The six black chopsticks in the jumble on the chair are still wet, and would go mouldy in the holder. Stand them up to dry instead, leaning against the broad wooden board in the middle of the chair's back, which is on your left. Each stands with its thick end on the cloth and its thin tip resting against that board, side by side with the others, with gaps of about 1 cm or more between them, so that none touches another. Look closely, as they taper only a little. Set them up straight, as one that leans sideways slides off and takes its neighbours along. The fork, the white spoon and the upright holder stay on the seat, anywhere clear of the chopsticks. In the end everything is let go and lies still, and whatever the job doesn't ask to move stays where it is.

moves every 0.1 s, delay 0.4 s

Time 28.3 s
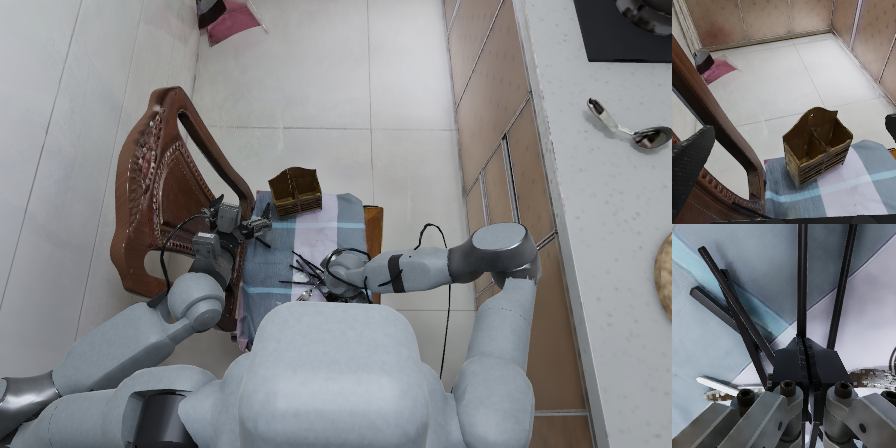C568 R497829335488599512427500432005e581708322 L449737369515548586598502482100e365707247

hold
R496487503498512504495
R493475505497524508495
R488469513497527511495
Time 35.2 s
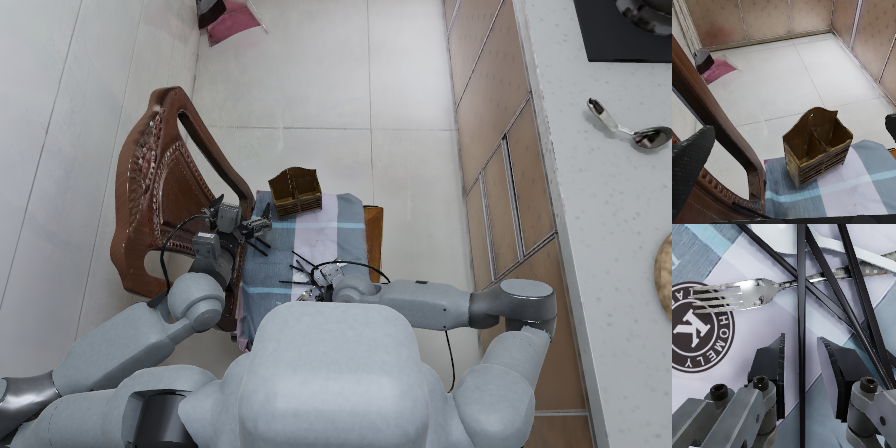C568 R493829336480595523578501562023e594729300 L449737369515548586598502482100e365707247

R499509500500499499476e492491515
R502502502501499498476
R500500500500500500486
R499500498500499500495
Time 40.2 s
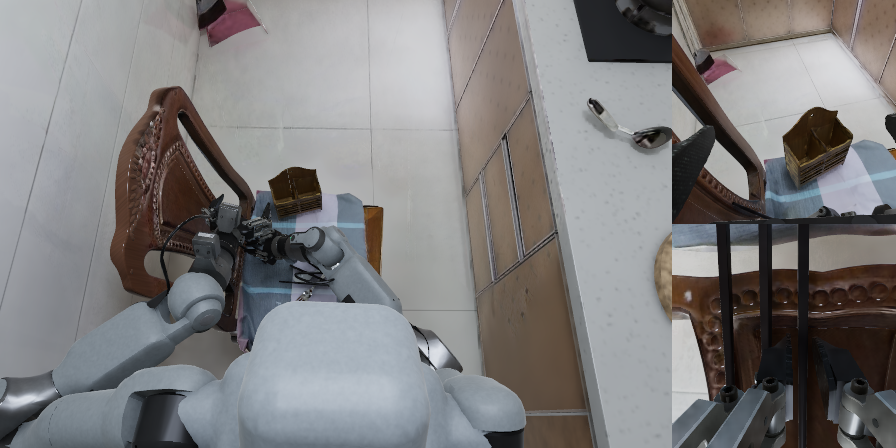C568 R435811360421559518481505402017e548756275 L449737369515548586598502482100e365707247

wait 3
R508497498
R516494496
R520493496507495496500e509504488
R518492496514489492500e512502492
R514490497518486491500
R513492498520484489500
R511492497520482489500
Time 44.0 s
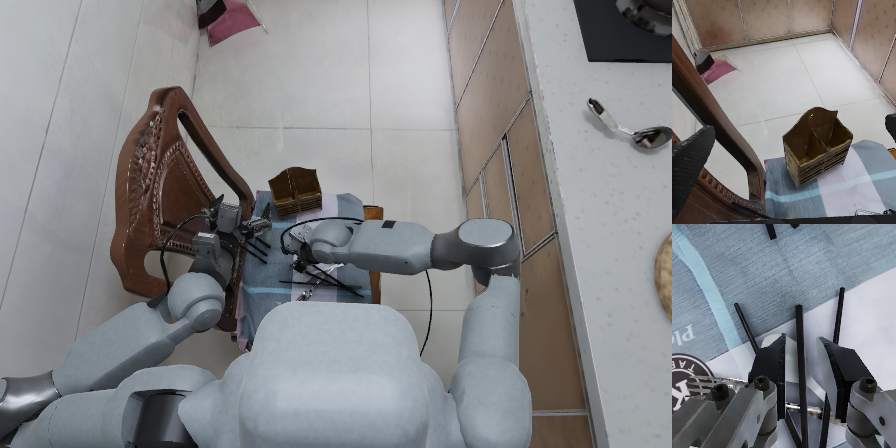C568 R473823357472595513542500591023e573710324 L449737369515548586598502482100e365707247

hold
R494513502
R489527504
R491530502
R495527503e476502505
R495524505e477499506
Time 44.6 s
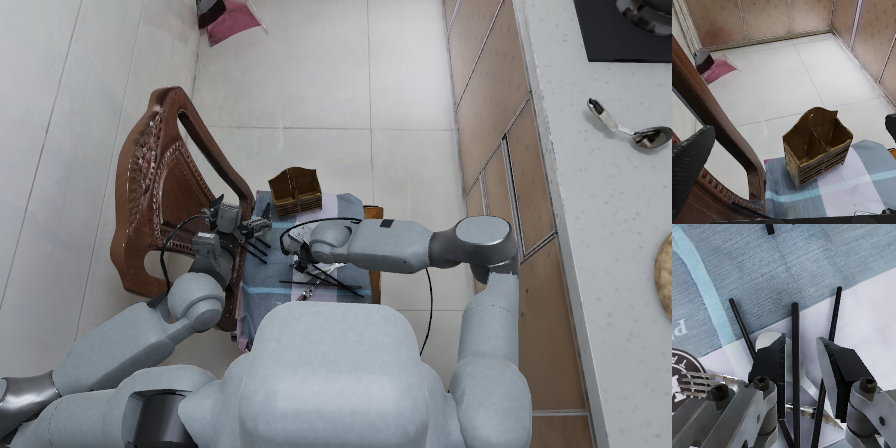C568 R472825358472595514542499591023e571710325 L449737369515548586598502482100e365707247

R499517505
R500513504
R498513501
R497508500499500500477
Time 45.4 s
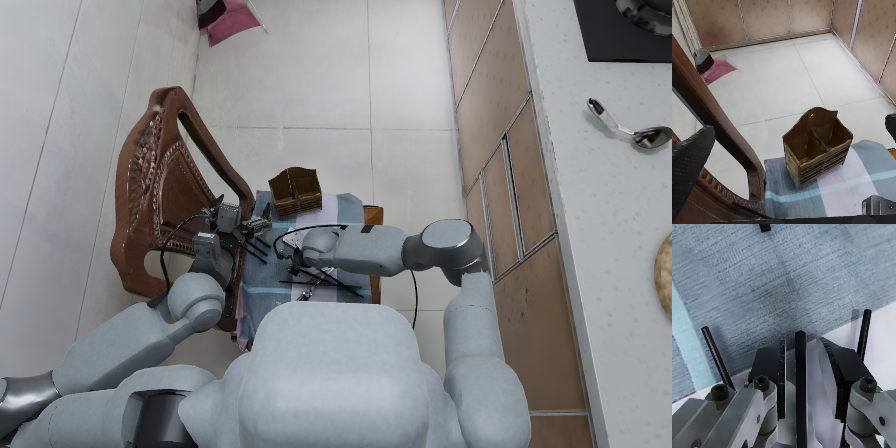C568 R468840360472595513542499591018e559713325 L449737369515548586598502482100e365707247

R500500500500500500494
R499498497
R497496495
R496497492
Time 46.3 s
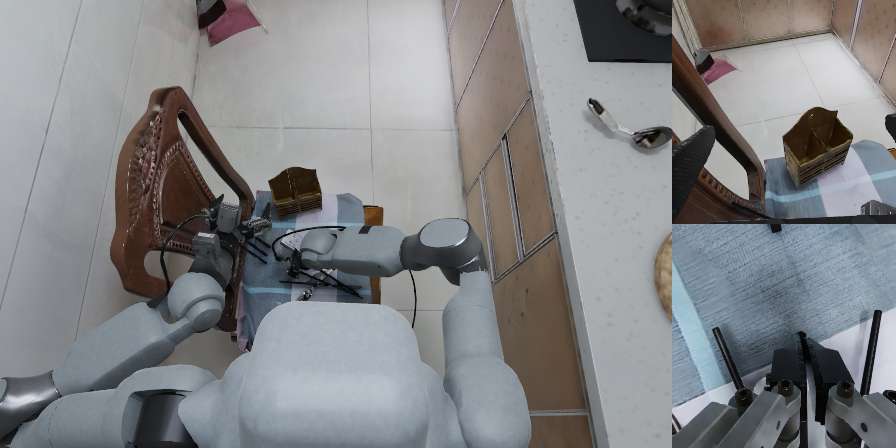C568 R467839358473595513542499591007e558713325 L449737369515548586598502482100e365707247

R498502496500500500514
R498501496499500500512
R498501497499499500509
hold
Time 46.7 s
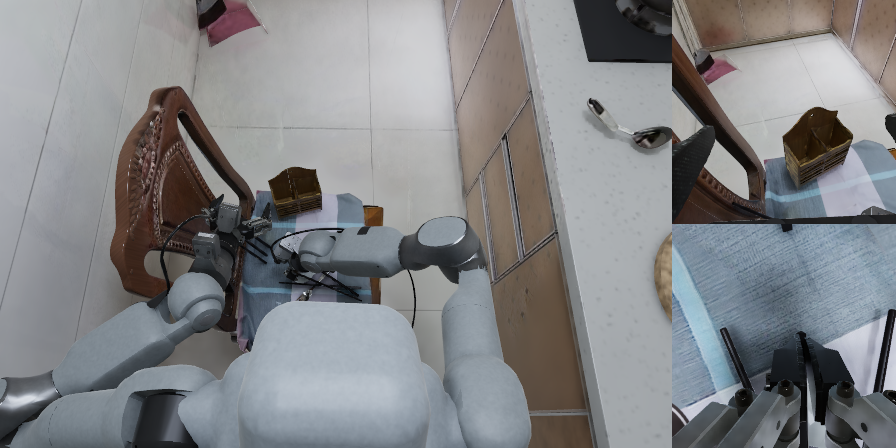C568 R466840357473595513542500591007e558712326 L449737369515548586598502482100e365707247

hold
hold
hold
hold
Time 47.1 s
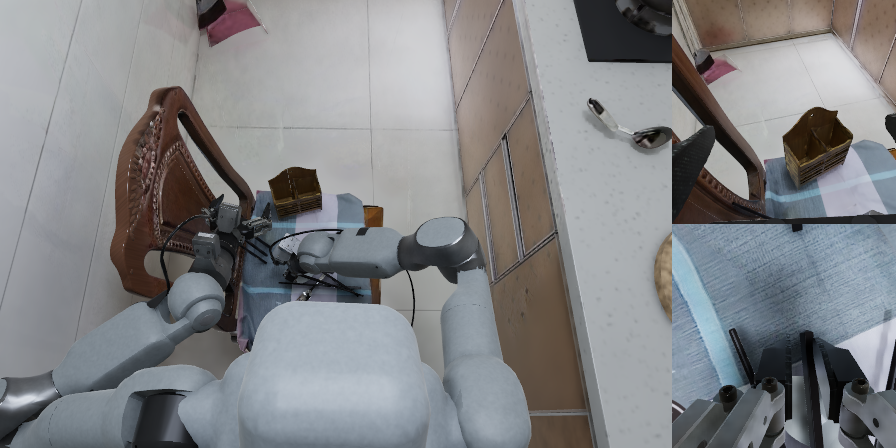C568 R465840355472595512541500591017e557712326 L449737369515548586598502482100e365707247

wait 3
R502493499
R504486498
R506474496
R507465494
R507457494500498501506
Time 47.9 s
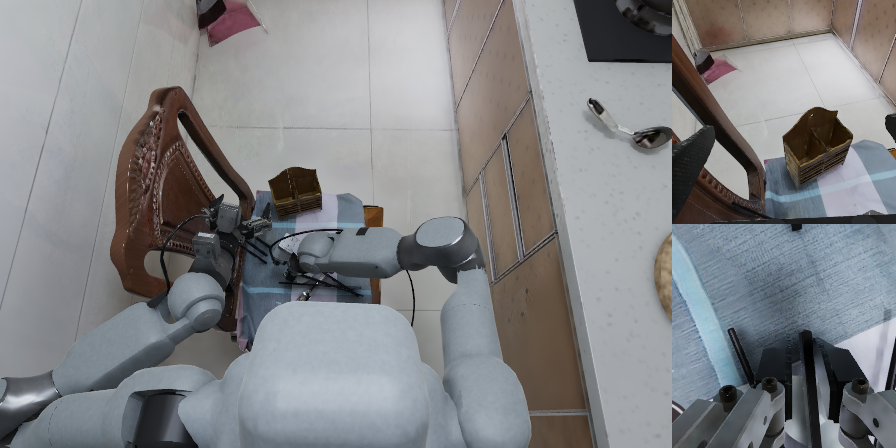C568 R466839355473595512541500591017e558711326 L449737369515548586598502482100e365707247

R507453493500496501506e521462509
R503478498501495501500e504472508
R501507503501493500500
R503514500500496499500
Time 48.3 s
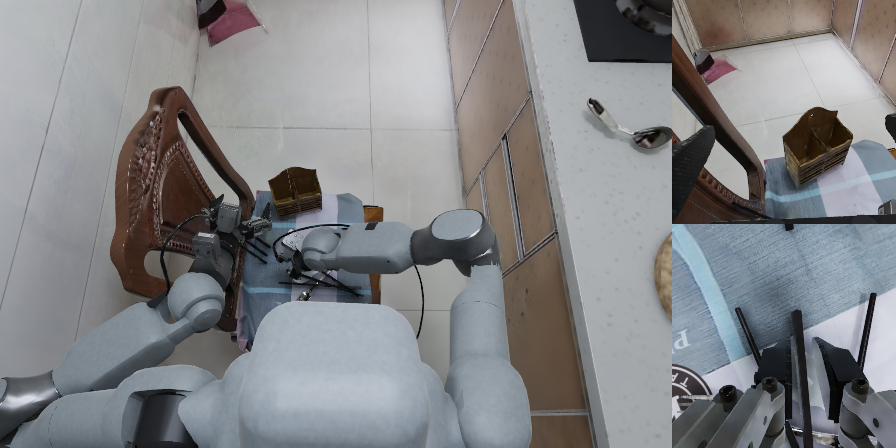C568 R470827354473596512541500591019e564704328 L449737369515548586598502482100e365707247

R503505503
hold
hold
hold
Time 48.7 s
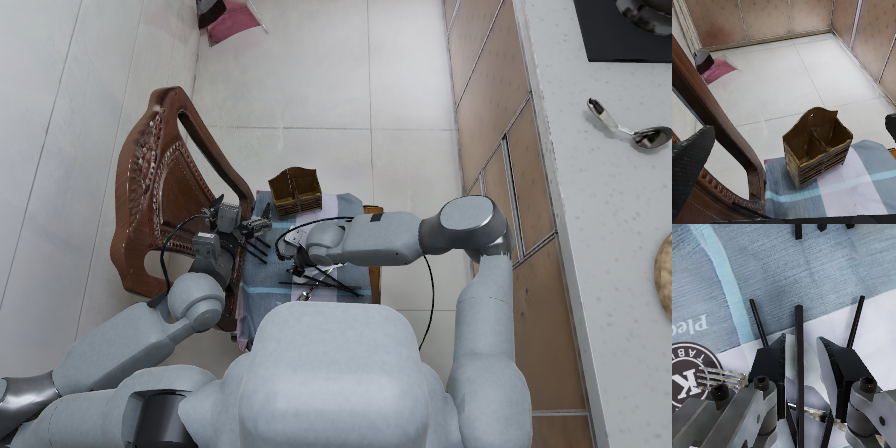C568 R471824354472595511534499594023e565698330 L449737369515548586598502482100e365707247

R495515501
R491529502499500500500
R491531501
R494529505
R494526505
R496518502
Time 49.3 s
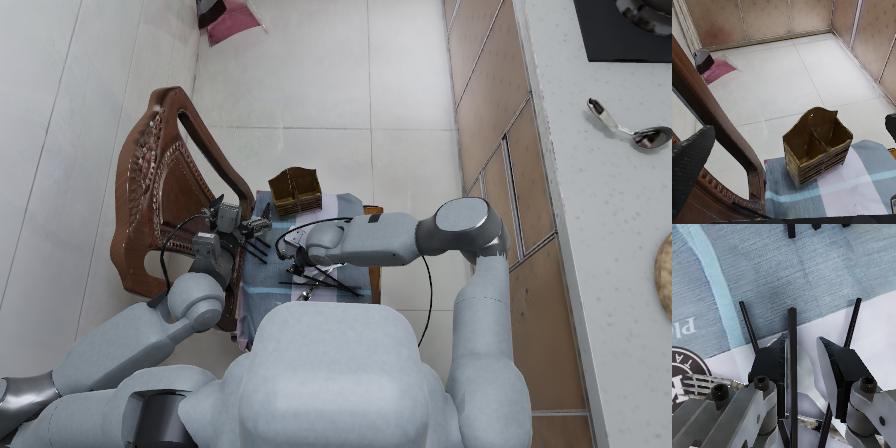C568 R470827355472595511534499594023e563700330 L449737369515548586598502482100e365707247

R497512502
R497511503
R498508500499500501477
R500503499499500501477e502506497
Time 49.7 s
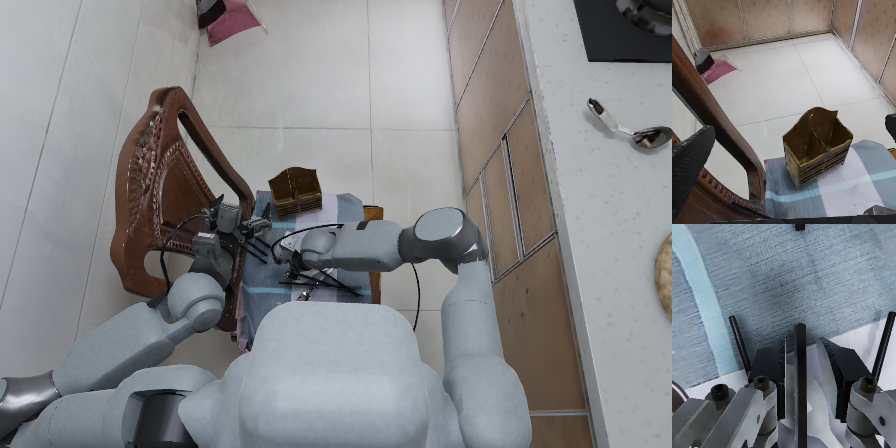C568 R466838356472595510534500594023e556707328 L449737369515548586598502482100e365707247

R501500501500501500487
R499500500500501500493
R498500499500500500493
R499500499500500500493
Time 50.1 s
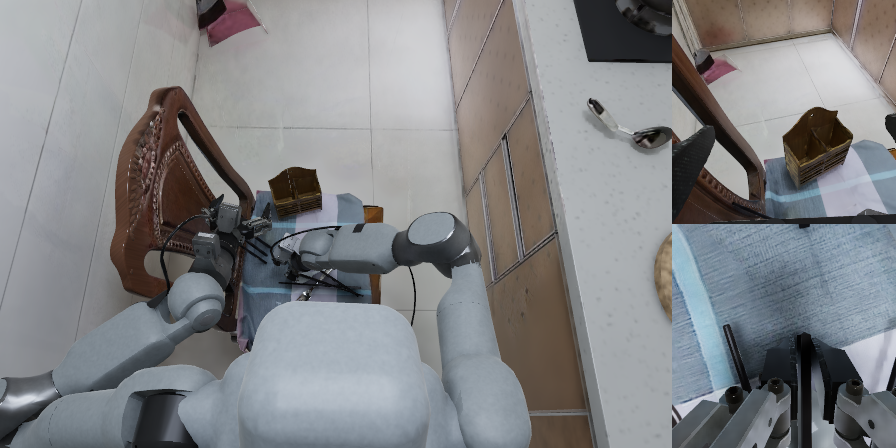C568 R465842356471595510534500594010e554709327 L449737369515548586598502482100e365707247

R498498496
R496496492
R495496490
R496498491
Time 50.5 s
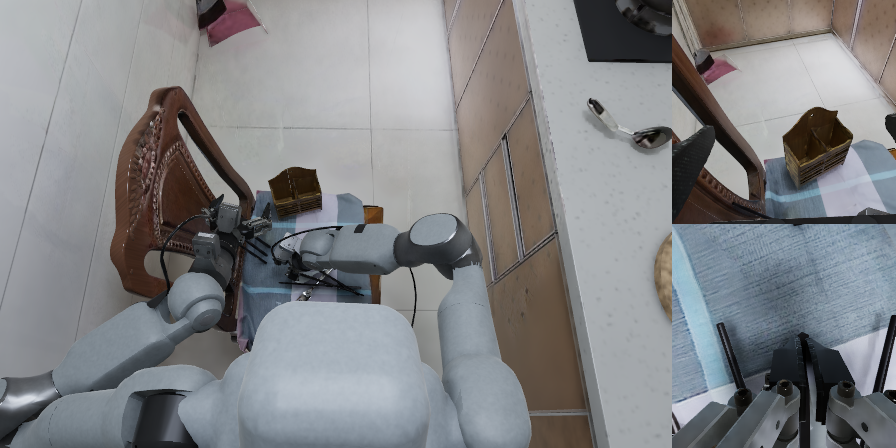C568 R466842357472595510534500594007e554710327 L449737369515548586598502482100e365707247

R497499493
R497500493
R498500494
R498501494
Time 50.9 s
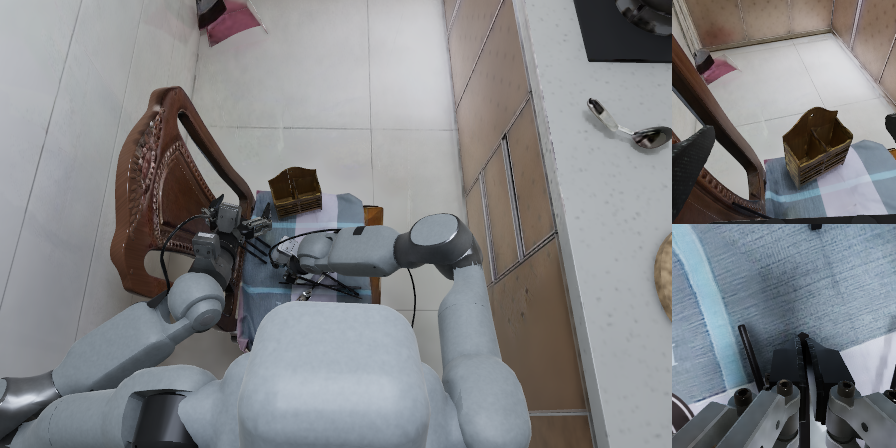C568 R464841354472595511534500594007e555710327 L449737369515548586598502482100e365707247

R498503494
R498503494
R499502495499500500514
R499501497499500500511
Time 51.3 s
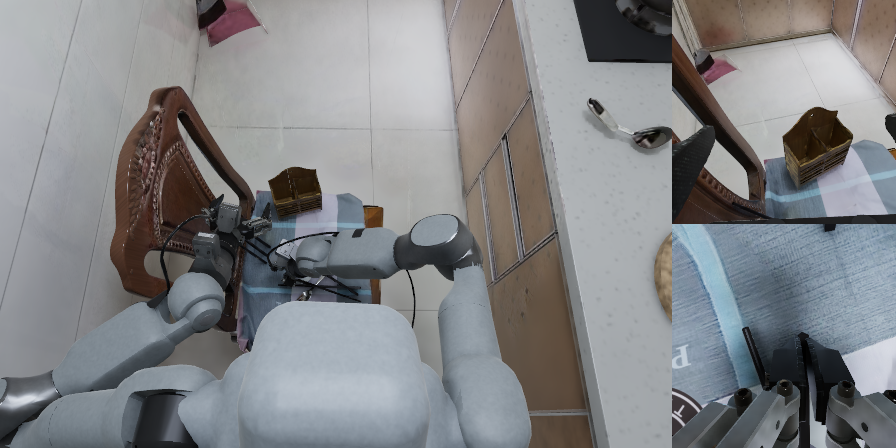C568 R464841352472595511534499594007e555711327 L449737369515548586598502482100e365707247

R500501498500500500508
hold
hold
hold
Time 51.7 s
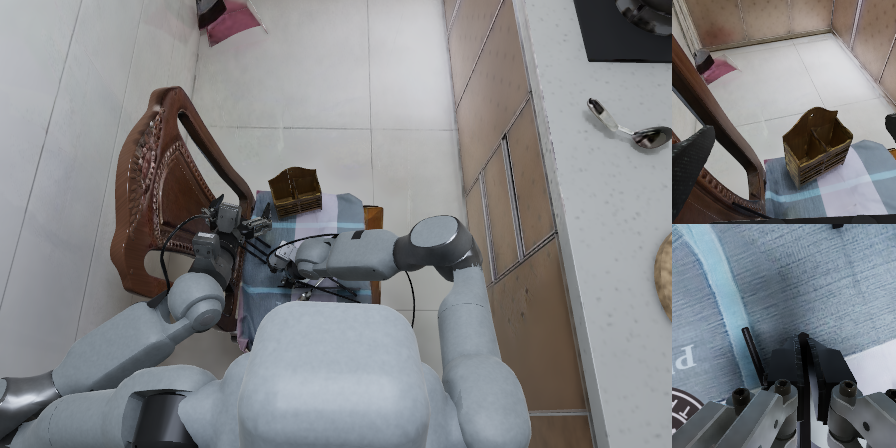C568 R463841351471595510534500594012e555711326 L449737369515548586598502482100e365707247

hold
hold
hold
hold
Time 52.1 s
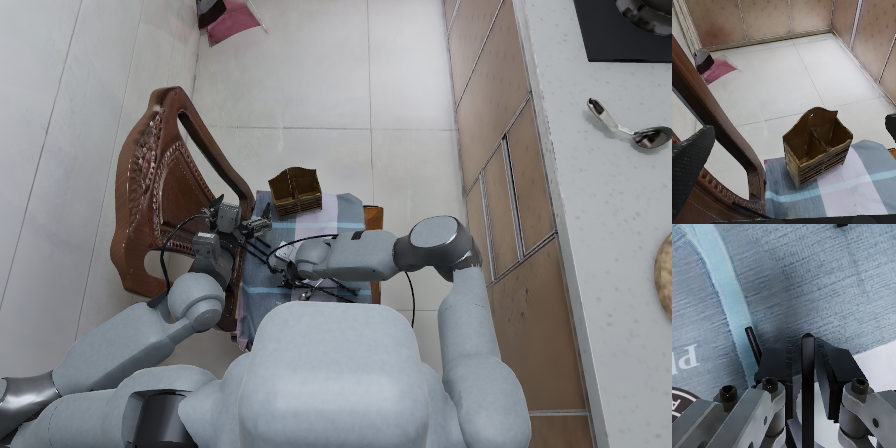C568 R463842350472595510534500594017e555711326 L449737369515548586598502482100e365707247

hold
R502492500
R504485499
R507473498499502499500
R510464496498504498500
R514458496498505498506
R519456496498506497506
R528462496498506497505e525467505
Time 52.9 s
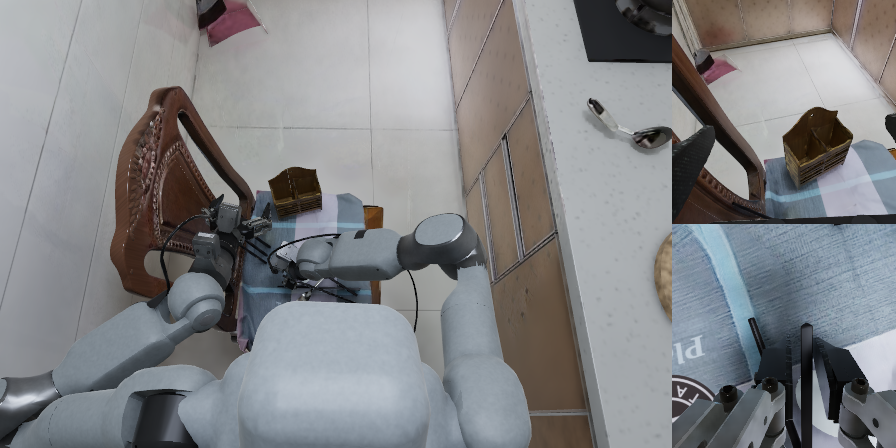C568 R465838350472596510535500594017e558709327 L449737369515548586598502482100e365707247

R533467496498505497500e525465504
R544480498499505496500
R547488497498505497500
R545504497497506496500e519483496
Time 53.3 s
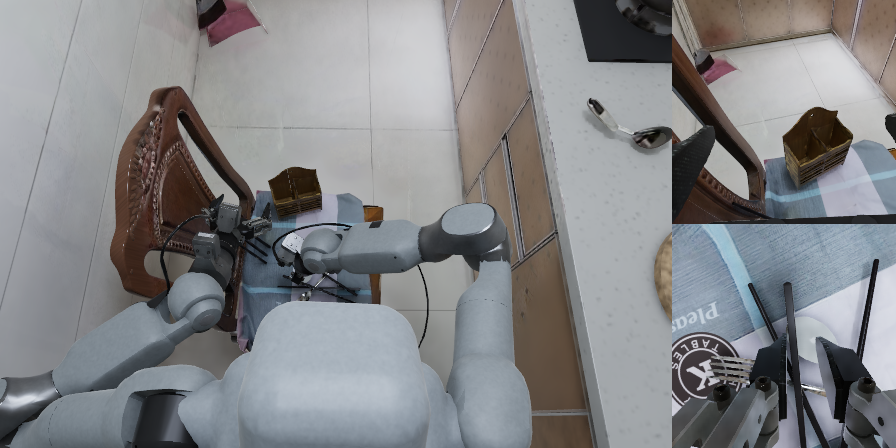C568 R475820348478597509545502589023e570699329 L449737369515548586598502482100e365707247

R540515500498507495500e508488499
R524512501499504496500
R510504501
R501499502
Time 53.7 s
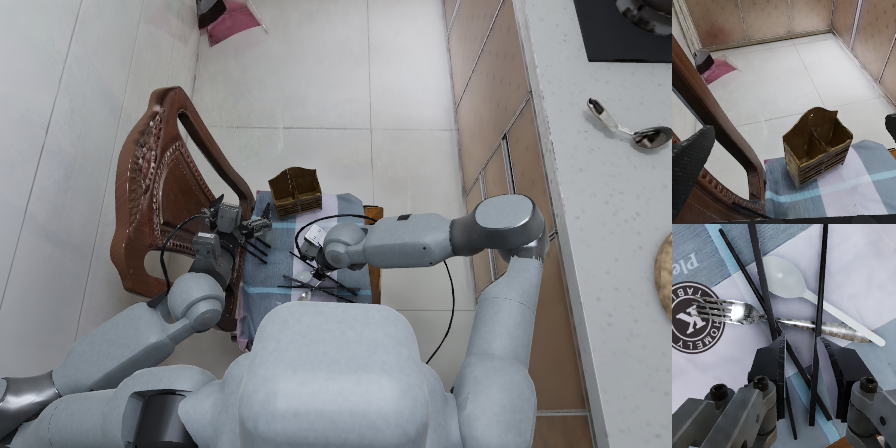C568 R493816348484598508553501585023e580691328 L449737369515548586598502482100e365707247

hold
hold
hold
R498515502
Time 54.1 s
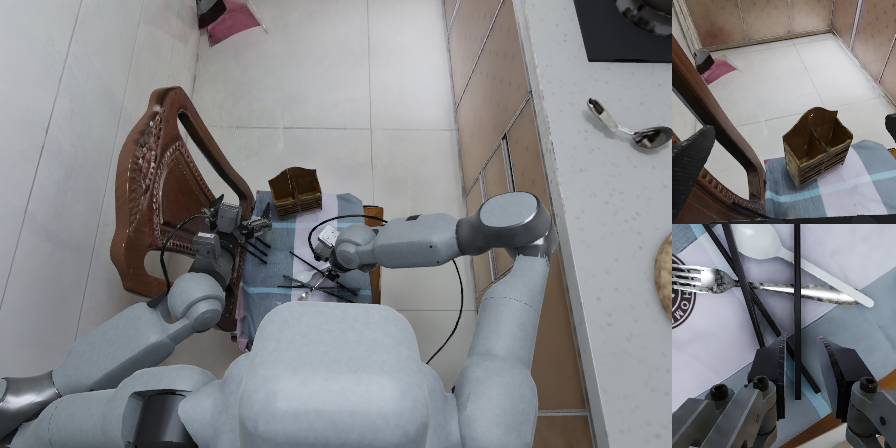C568 R499819348488599508556500583023e581689328 L449737369515548586598502482100e365707247

R495529504501499500500
R497533502
R498531502e478509506
R498529504e477507506
R501518504
R503513503
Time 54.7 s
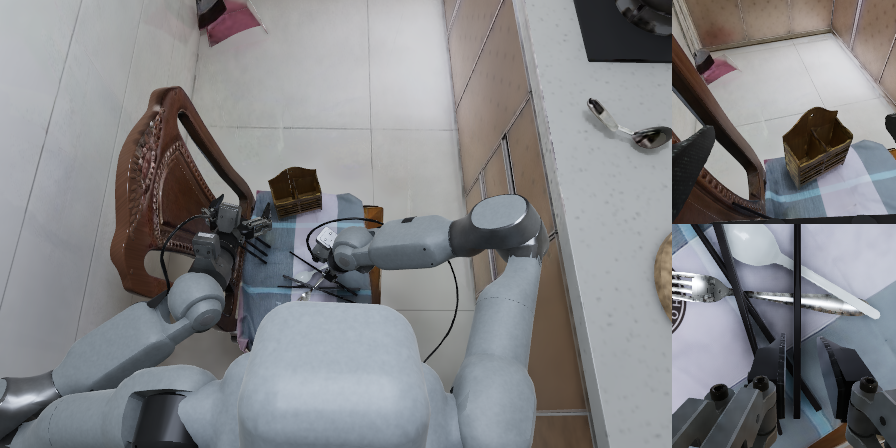C568 R498825349487599509555500584023e578692329 L449737369515548586598502482100e365707247

R499513502
R499509500500500500476
R500504500500500500476
R500501501500500500487
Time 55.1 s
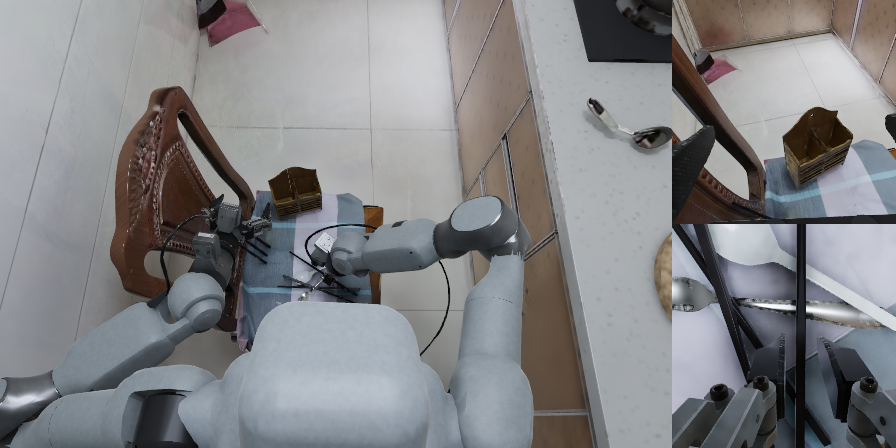C568 R497835350488599509555500583023e571696330 L449737369515548586598502482100e365707247

R500500501500500500495
R500500500500500500495
R500501500500500500495
R500485500
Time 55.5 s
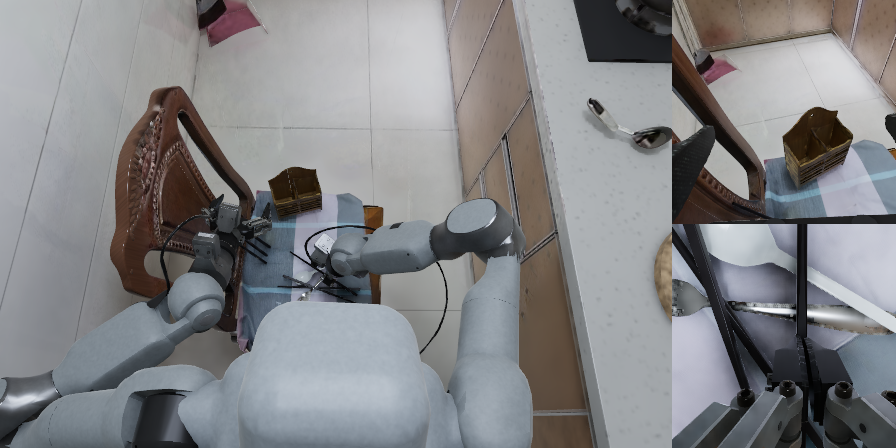C568 R497837350488599509555500583005e570697329 L449737369515548586598502482100e365707247

R500468500
R498474501e505479504
R497490500e499490503
R500500498
hold
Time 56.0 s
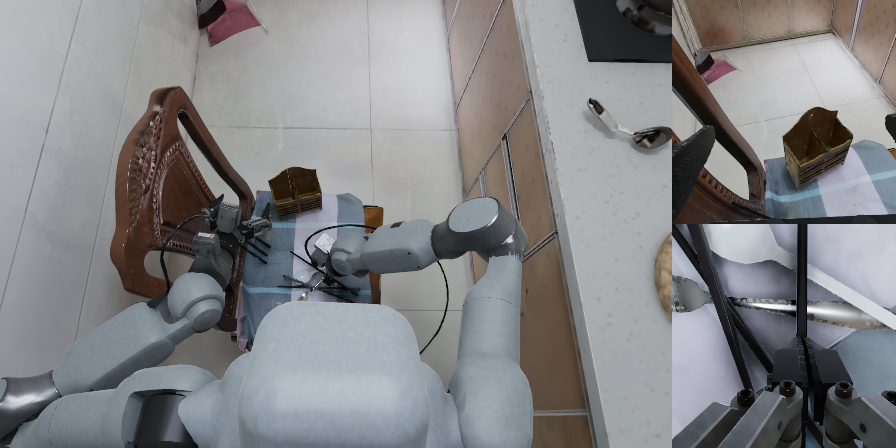C568 R497834350488599508555500583006e571696330 L449737369515548586598502482100e365707247

hold
hold
R491478501504496509495
R482456504508492518495
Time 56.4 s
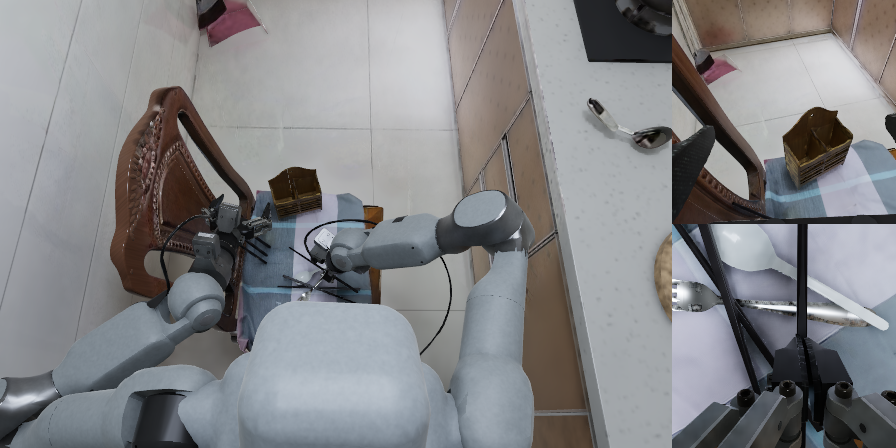C568 R497829350488599509555499583006e575690330 L449737369515548586598502482100e365707247

R473452506510491522495
R462459505510491524495
R454470504511491525495
R451478508513492525495e512530488
R450491506513493524495e504545487
R452500509513494524495
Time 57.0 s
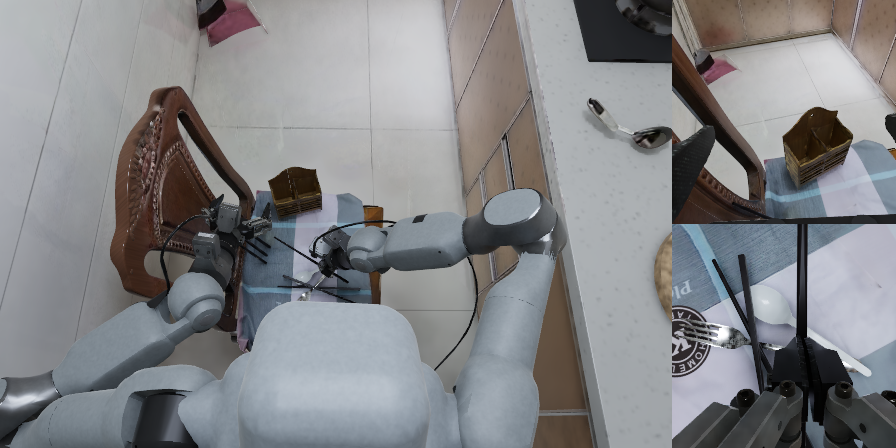C568 R486814353460590517545503589006e583686328 L449737369515548586598502482100e365707247

R455510508513494524495
R459516508514495524495
R467524508514498524495e466576470
R472528508513499524495e454583457
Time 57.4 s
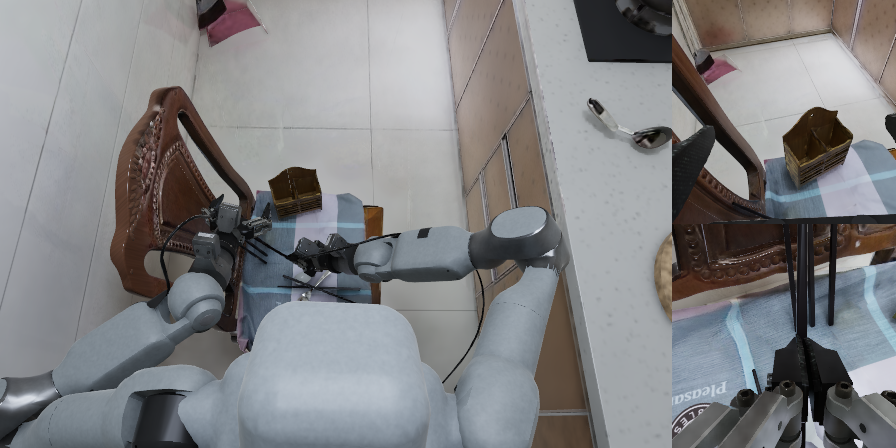C568 R464805355427564524532501595006e586698323 L449737369515548586598502482100e365707247

R482533509507501514495
R488534510502503503495
R493521510e478524480
R497516506e487520480
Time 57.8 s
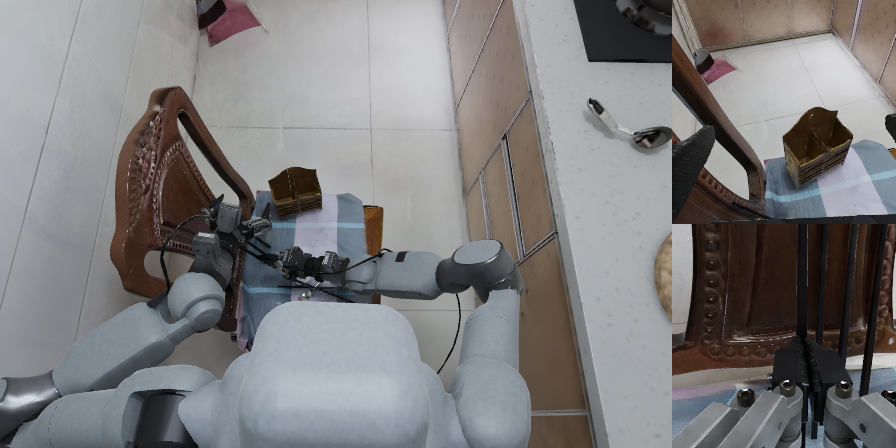C568 R443809356405520525524492597006e572725314 L449737369515548586598502482100e365707247

R502509506500502500514
R502504504500501500511
R501500502500501500509
hold
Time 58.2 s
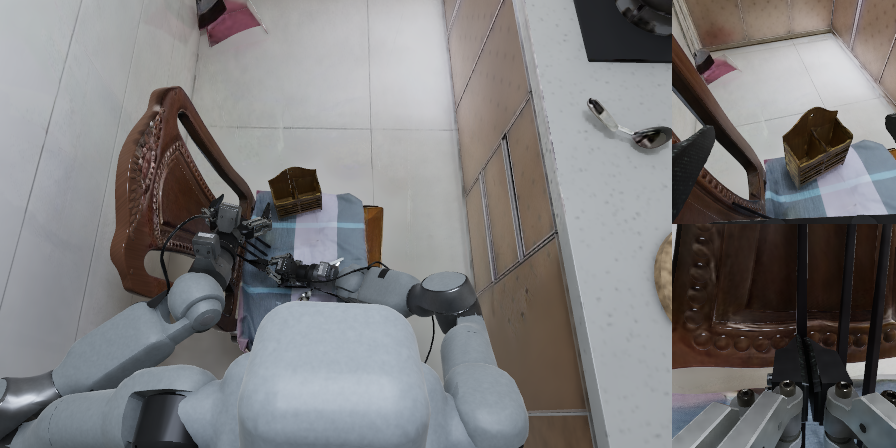C568 R438818357405516527525491596006e561739305 L449737369515548586598502482100e365707247

hold
hold
hold
hold
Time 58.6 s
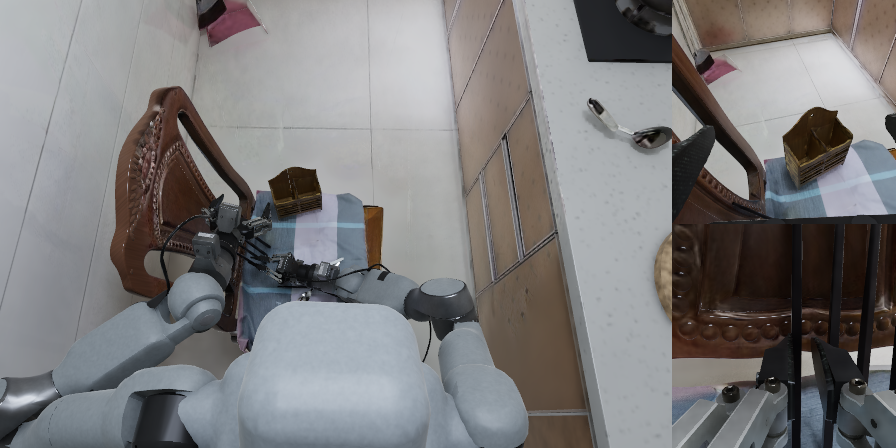C568 R438819358405516528527491596016e560741303 L449737369515548586598502482100e365707247

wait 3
R507497498
R514494495
R524491492497500492500
R529487488493500485500e564476500
R531476484491500482507e567468498
R530471483490501481507
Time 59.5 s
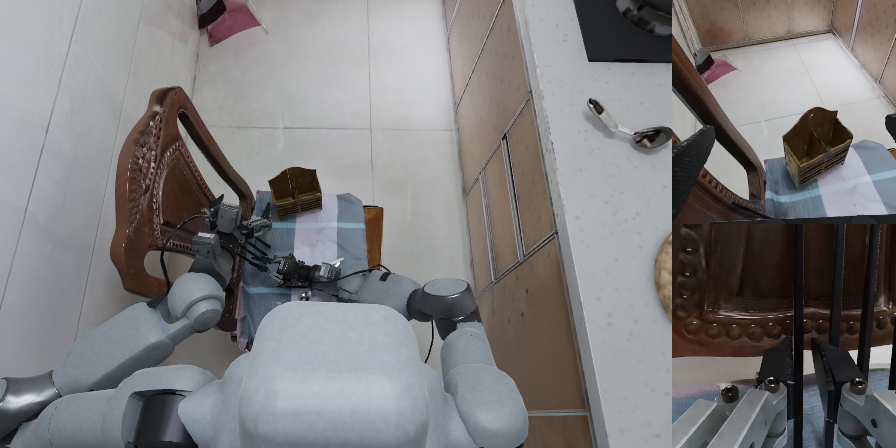C568 R441819358406517528527491596016e564739303 L449737369515548586598502482100e365707247

R532471480491500481505
R538478478491500482500
R541487475492500483500e534475490
R542491477493501484500e529481486
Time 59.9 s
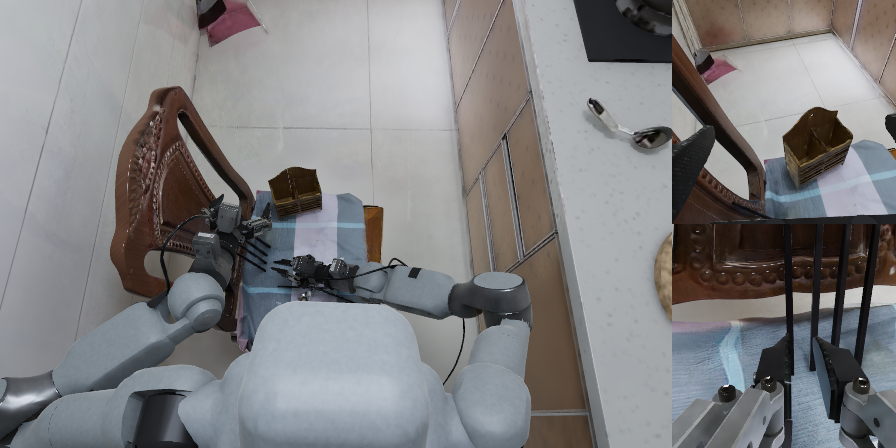C568 R459817353417549527528494596022e588728304 L449737369515548586598502482100e365707247

R542494479493502486500
R543497480494501487500
R544503481495501486500
R544508479494502485500
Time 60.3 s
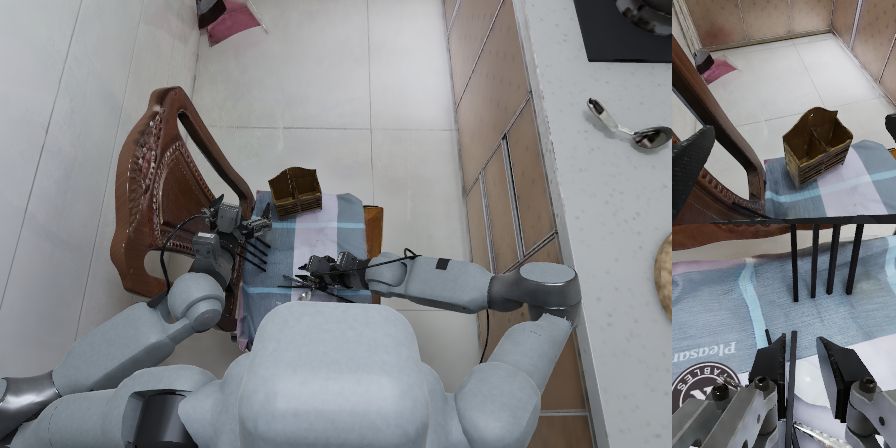C568 R476814346433571522528497596023e602715303 L449737369515548586598502482100e365707247

R537513482492503482500
R532519485492503478500
R512510493496501488500
R503502500499499497500e494492511
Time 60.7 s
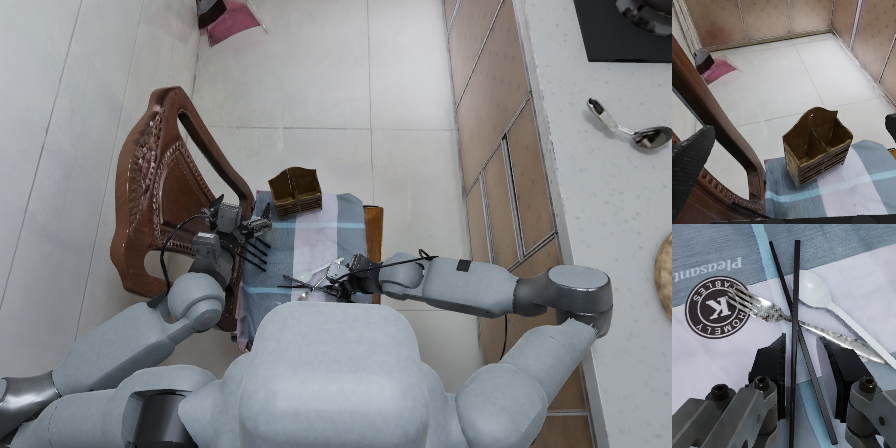C568 R498815338454587516531499595023e610708301 L449737369515548586598502482100e365707247

R502501501e499495504
hold
hold
hold
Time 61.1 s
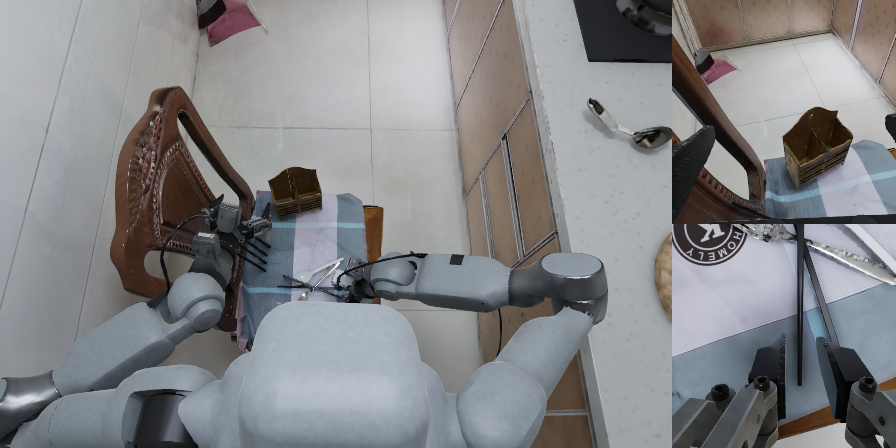C568 R506820334471595511533499594023e608705305 L449737369515548586598502482100e365707247

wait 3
R496514501
R491528502
R493532501
R495530502e481505515
R495528503e479502517
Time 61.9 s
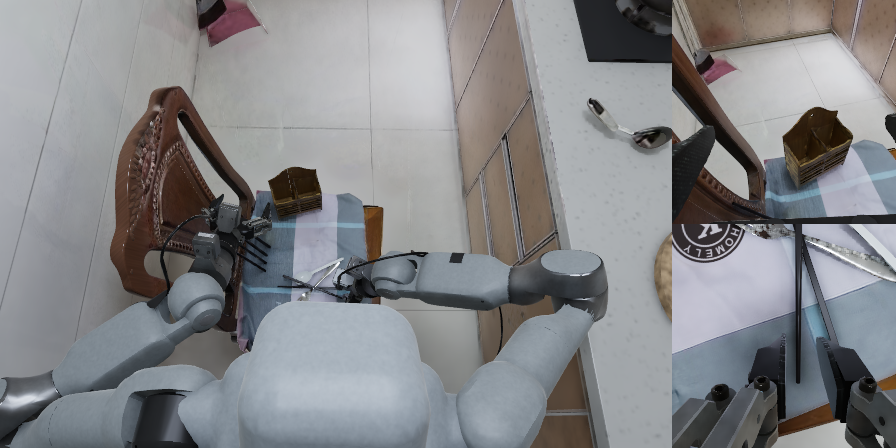C568 R506821335471595511534500594023e606705307 L449737369515548586598502482100e365707247

R499518503
R501512502
R498512502e489498510
R498509500500500500477e491496509
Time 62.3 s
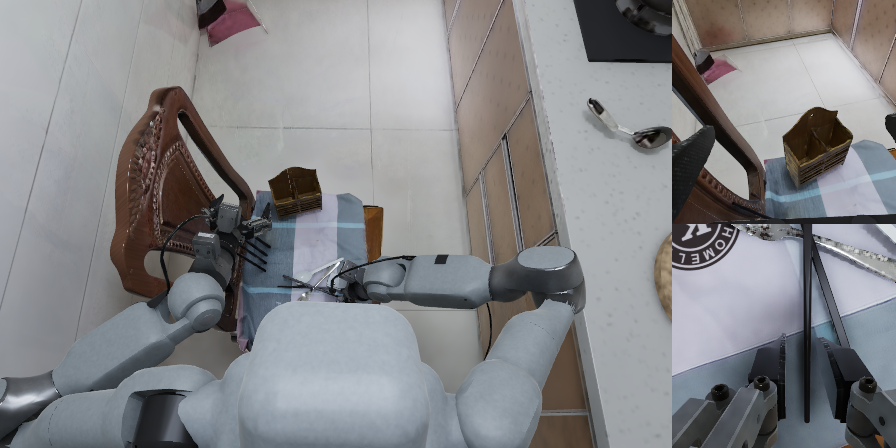C568 R501834335471595510533500594023e599709311 L449737369515548586598502482100e365707247

R503503502501499499477
R503500501500500500487
R501500500500500500495
R501500500500500500495
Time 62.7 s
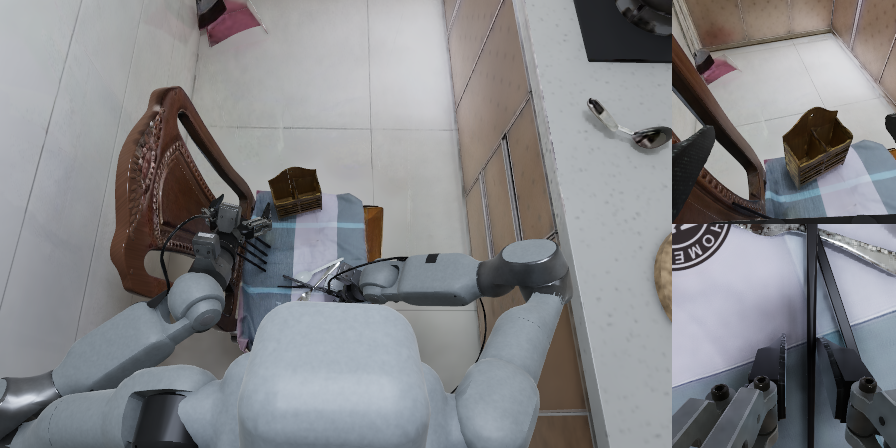C568 R501838336471595510533500594013e595709314 L449737369515548586598502482100e365707247

R501500500500500500495
R501484500
R500468500
R497475501
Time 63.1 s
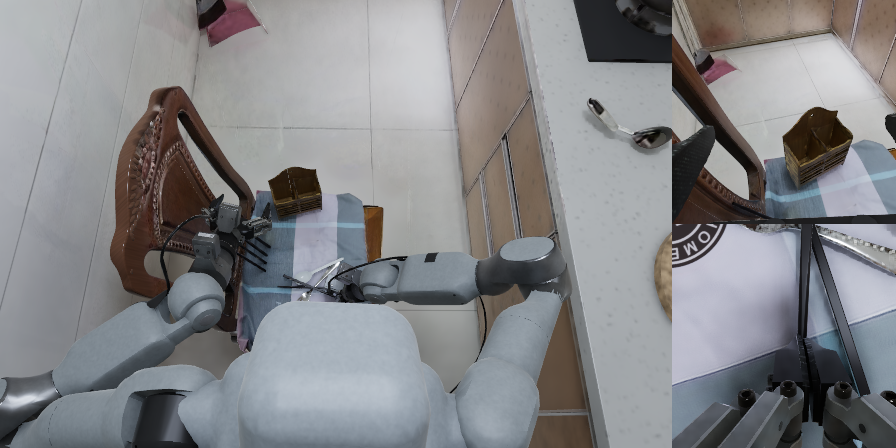C568 R501838336471595510533500594005e594708314 L449737369515548586598502482100e365707247

R495490500e499491505
R499499498e497495504
hold
hold
hold
